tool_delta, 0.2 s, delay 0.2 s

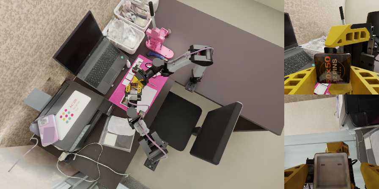R -47 918 310, -79 -3 -61, 2 100 -8, 78. L -51 917 295, 8 -10 99, 100 -2 -8, 48. Camera 1147, 0 97 25, 100 0 0

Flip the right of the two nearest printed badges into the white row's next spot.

R496497495500501500501 L500500500500500500493
